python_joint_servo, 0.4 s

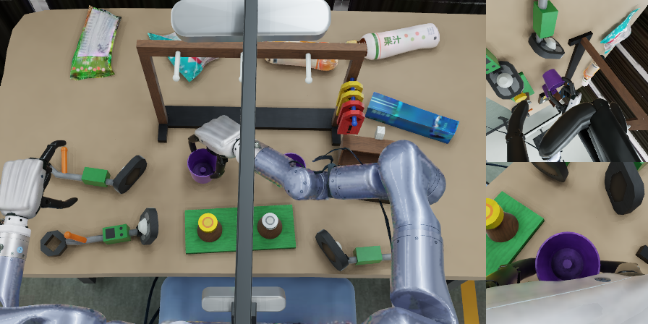R joints 79 -94 19 -77 157 -25 141, 412 88 80, -32 44 -84, 79 62 3, 63, tips -14 82 142, -25 130 153, -27 73 96, -43 81 86, -57 79 69. L joints -8 -71 -4 -93 87 88 -2, 342 346 188, 45 -74 -50, 84 16 52, 99, tips 29 60 145, 40 150 147, 37 72 86, 53 78 76, 67 77 62. Camera -72 0 1278, 38 0 -93, 1 -100 0
right.servo_j([1.377, -1.642, 0.332, -1.348, 2.734, -0.442, 2.469])
right.gripper.move(0.063)
right.move_thumb(-0.014, 0.082, 0.142)
right.move_index(-0.025, 0.130, 0.153)
right.move_middle(-0.027, 0.073, 0.096)
right.move_ring(-0.043, 0.081, 0.086)
right.move_little(-0.057, 0.079, 0.069)
left.servo_j([-0.139, -1.242, -0.074, -1.616, 1.521, 1.534, -0.028])
left.gripper.move(0.099)
left.move_thumb(0.029, 0.060, 0.145)
left.move_index(0.040, 0.150, 0.147)
left.move_middle(0.037, 0.072, 0.086)
left.move_ring(0.053, 0.078, 0.076)
left.move_little(0.067, 0.077, 0.062)

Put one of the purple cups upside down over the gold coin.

right.servo_j([1.046, -1.625, 0.460, -1.517, 2.463, -0.506, 2.567])
right.gripper.move(0.046)
left.servo_j([-0.221, -1.292, -0.091, -1.636, 1.544, 1.501, -0.125])
left.gripper.move(0.092)
left.move_thumb(0.029, 0.061, 0.145)
left.move_index(0.041, 0.147, 0.147)
